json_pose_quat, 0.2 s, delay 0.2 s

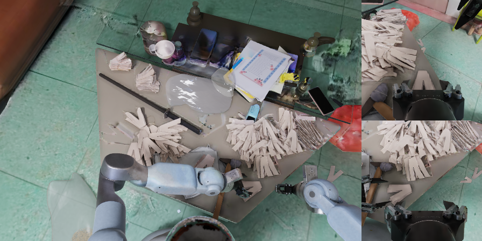R 310 -396 199, 25 0 -97, 0 -100 0, 92. L 342 -267 92, 14 -65 -75, -96 -28 7, 73. Camera 44 35 1409, 42 1 -91, 3 -100 0
{"right": {"position": [0.310, -0.396, 0.199], "rotation": [0.002, -0.992, 0.001, -0.128], "gripper": 0.092}, "left": {"position": [0.342, -0.267, 0.092], "rotation": [0.238, 0.753, -0.552, 0.266], "gripper": 0.073}}

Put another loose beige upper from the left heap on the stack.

{"left": {"position": [0.341, -0.265, 0.117], "rotation": [0.241, 0.750, -0.553, 0.270], "gripper": 0.075}}
